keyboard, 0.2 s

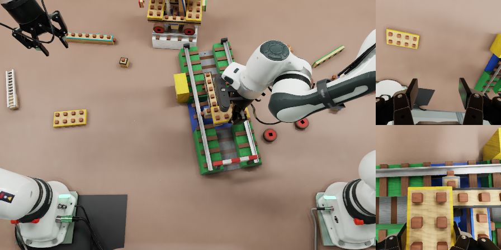R 142 920 389, -20 98 -8, -15 5 99, 64. L -403 696 509, 23 94 -24, 93 -14 35, 61. Camera 1035, -1 94 35, 100 1 0

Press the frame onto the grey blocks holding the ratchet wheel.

R> x40
